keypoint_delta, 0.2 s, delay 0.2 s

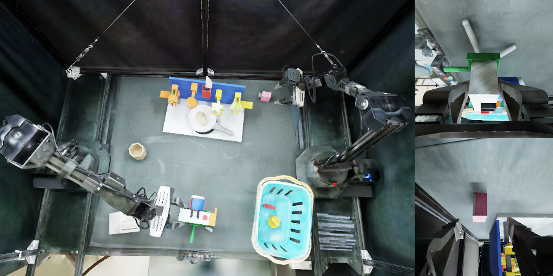R 296 978 498, -69 71 8, -11 1 -99, 60. L -75 911 15, 55 83 -10, 15 2 99, 40. Camera 1043, 1 95 30, 100 -1 0

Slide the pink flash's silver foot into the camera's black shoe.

R499509502501501505499500496 L503510506486504467499506546
